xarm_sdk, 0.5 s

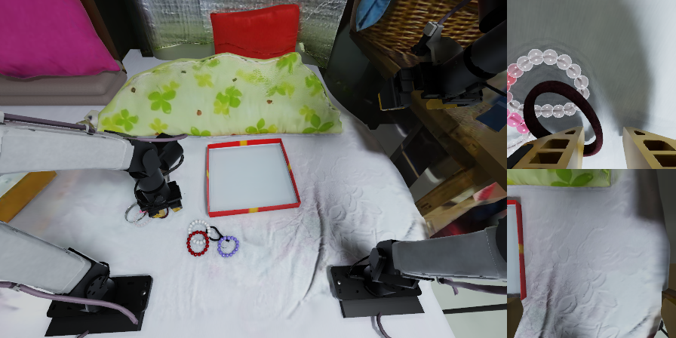R 278 -353 310, 47 0 -88, 1 -100 1, 94. L 204 210 11, -2 0 -100, 35 -94 -1, 25. Camera -75 -1 556, 61 -6 -79, -5 -100 3
right.set_servo_cartesian([278.2, -353.1, 309.6, 179.6, -28.2, 0.9])
right.set_gripper_position(850)
left.set_servo_cartesian([204.3, 210.1, 11.4, -179.4, 1.0, 20.6])
left.set_gripper_position(224)

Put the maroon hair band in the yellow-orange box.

right.set_servo_cartesian([278.2, -353.1, 309.6, 179.6, -28.3, 0.9])
left.set_servo_cartesian([201.1, 213.4, 2.0, -178.2, 2.6, 20.2])
left.set_gripper_position(0)
